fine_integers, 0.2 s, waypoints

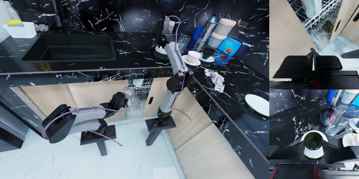R 424 -303 79, 72 -65 -23, -66 -75 3, 61. L 195 27 -264, 76 -56 -34, -64 -74 -22, 0. Camera -331 150 416, 65 -24 -72, -22 -97 11
42357,-30320,7938,20267,-7432,15790,6069,19519,2746,-26380,21736,-10121,16564,0

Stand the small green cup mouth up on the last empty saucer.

42350,-30304,7949,20261,-7413,15811,5032,19776,4027,-31710,22526,-12724,16609,0
